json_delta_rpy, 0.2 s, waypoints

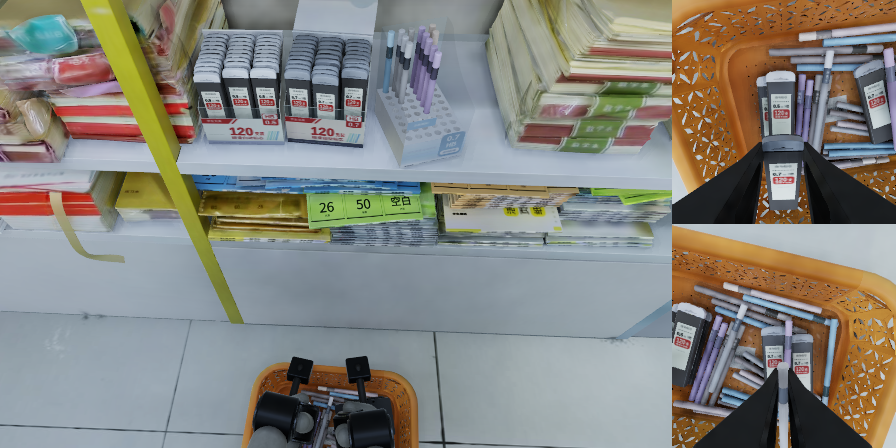R 474 -64 113, 30 5 -95, 18 -98 0, 7. L 457 65 106, 16 -4 -99, -17 -98 1, 32. Base. Camera 275 -25 1078, 56 3 -83, 5 -100 0

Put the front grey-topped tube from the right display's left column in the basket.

{"right": {"position": {"x": 2.8, "y": 1.3, "z": -8.6}, "rotation": {"roll": 0.3, "pitch": -0.7, "yaw": 0.0}, "grip": 0.04}, "left": {"position": {"x": 2.9, "y": 0.6, "z": -9.2}, "rotation": {"roll": 0.0, "pitch": -0.9, "yaw": 0.0}, "grip": 0.28}}
